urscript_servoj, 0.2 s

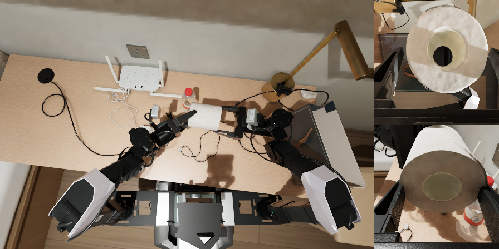R joints 21 97 -52 -46 59 -6, 332 -64 281, 19 98 0, 98 -19 0, 74. L joints -37 96 -46 -55 -19 -83, 339 21 284, 55 -84 0, 0 0 100, 94. Camera 185 39 865, 22 0 -98, 0 -100 0
servoj([0.3607, 1.6924, -0.9004, -0.8080, 1.0340, -0.1103]) # right
rq_move(55) # right
servoj([-0.6391, 1.6705, -0.7986, -0.9618, -0.3339, -1.4455]) # left
rq_move(1) # left

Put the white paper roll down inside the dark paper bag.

servoj([0.3304, 1.6451, -0.9341, -0.6485, 1.0451, -0.2095]) # right
rq_move(165) # right
servoj([-0.5114, 1.6166, -0.7580, -0.9237, -0.4365, -1.4413]) # left
rq_move(0) # left
